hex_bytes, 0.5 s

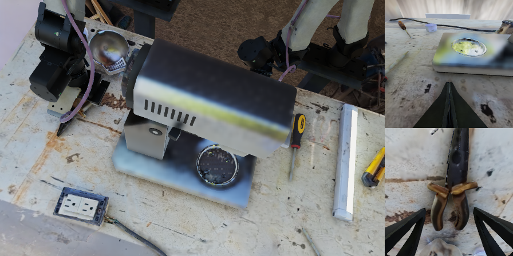R -192 745 412, -1 100 0, -96 -1 29, 83. L 244 740 356, -20 37 -91, -98 -1 21, 0. Camera 761, 12 90 41, 99 -13 0

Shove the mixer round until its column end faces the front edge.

8307CD6A085888177E0F47F67F67FE8037FB808FFF
